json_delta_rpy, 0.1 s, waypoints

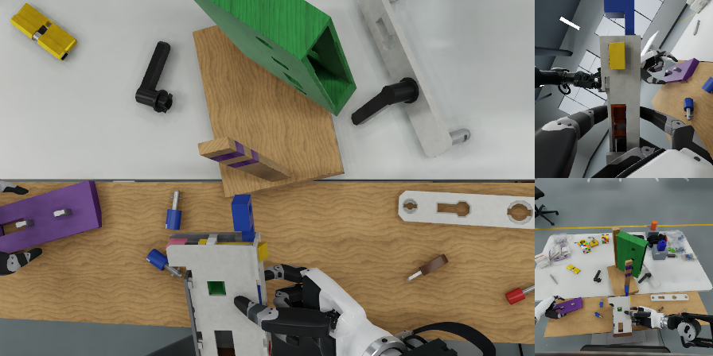R 235 9 147, 4 99 14, 49 10 -86, 26, tips -3 113 204, -4 159 210, -13 120 143, -34 125 144, -52 130 146. L 276 345 37, 21 -52 -83, 93 38 0, 76, tips 10 87 207, 12 182 215, 20 119 144, 41 125 145, 59 131 146. Camera 317 -162 859, 6 22 -97, 12 -97 -21

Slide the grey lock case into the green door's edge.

{"right": {"position": {"x": -1.2, "y": -65.5, "z": 4.2}, "rotation": {"roll": 4.0, "pitch": -13.0, "yaw": -10.3}, "grip": 0.00, "thumb": {"thumb_x": 0.0, "thumb_y": -0.8, "thumb_z": 0.2}, "index": {"index_x": 0.0, "index_y": 0.4, "index_z": 0.1}}, "left": {"position": {"x": 0.3, "y": 0.1, "z": 0.0}, "rotation": {"roll": -0.1, "pitch": 0.0, "yaw": 0.0}, "grip": 0.79, "thumb": {"thumb_x": 0.0, "thumb_y": 0.6, "thumb_z": 0.1}, "index": {"index_x": 0.0, "index_y": -0.5, "index_z": 0.0}, "middle": {"middle_x": 0.0, "middle_y": 0.0, "middle_z": -0.1}}}
